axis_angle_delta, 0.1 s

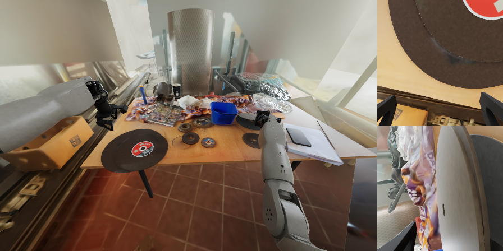R 878 -432 76, 87 -29 -40, -38 12 -92, 49. L 703 479 159, 17 3 -99, -97 -17 -17, 90. Base. Camera 154 58 532, 81 1 -58, 0 -100 -1

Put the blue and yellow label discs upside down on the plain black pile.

right position: -0.2 0.1 -1.1; rotation: 0.32 0.95 0.00 3.1; gripper: 7.5
left position: 0.0 0.0 0.0; rotation: 0.18 -0.42 -0.89 0.1; gripper: 8.9
base: 0.0 0.0 0.0
